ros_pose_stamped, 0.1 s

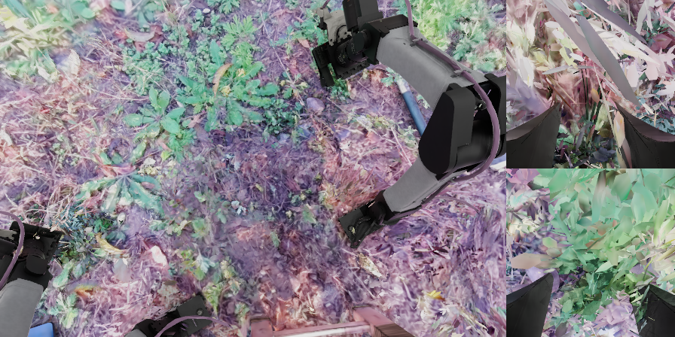R 387 -381 230, 35 3 -93, 2 -100 -2, 73. L 339 507 208, 50 44 -74, 66 -75 1, 50. Camera 145 -12 940, 16 -7 -99, -46 -89 -1
right_pose: {position: {x: 0.3865, y: -0.3811, z: 0.2298}, orientation: {x: -0.984, y: -0.006, z: -0.180, w: 0.013}}
right_gripper: {position: 0.0734}
left_pose: {position: {x: 0.3393, y: 0.5069, z: 0.2084}, orientation: {x: -0.872, y: -0.333, z: -0.335, w: 0.123}}
left_gripper: {position: 0.0503}

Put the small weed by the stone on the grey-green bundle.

right_pose: {position: {x: 0.3771, y: -0.3821, z: 0.2172}, orientation: {x: -0.987, y: 0.002, z: -0.163, w: 0.006}}
right_gripper: {position: 0.0740}
left_pose: {position: {x: 0.3367, y: 0.5078, z: 0.2008}, orientation: {x: -0.875, y: -0.335, z: -0.325, w: 0.128}}
left_gripper: {position: 0.0104}
